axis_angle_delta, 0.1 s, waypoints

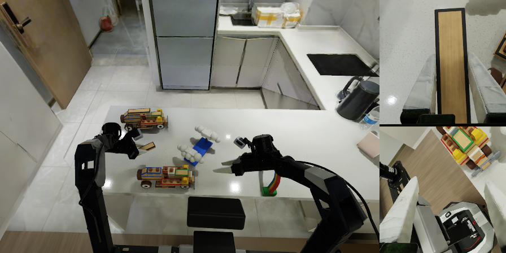R 312 -64 243, 14 85 -50, 70 -45 -56, 70. L 450 296 145, 39 -59 -70, -84 -55 -1, 31. Camera -76 50 957, 64 2 -77, 4 -100 1

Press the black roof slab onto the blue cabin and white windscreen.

right position: 0.0 0.0 0.0; rotation: 0.18 -0.97 0.17 0.5; gripper: 7.1
left position: -3.1 -3.0 1.5; rotation: -0.06 0.07 -1.00 8.5; gripper: 0.0
